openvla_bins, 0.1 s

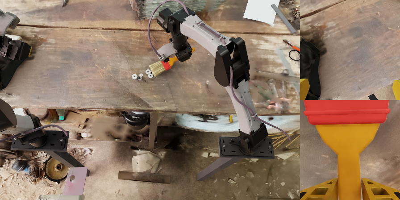R 135 -192 1122, 17 32 93, -42 -83 37, 24. L -461 -191 902, 25 -9 96, 89 40 -20, 94. Camera 1011, 2 -40 -92

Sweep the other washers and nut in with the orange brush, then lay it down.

133 126 129 127 126 129 0 128 128 128 128 128 128 255
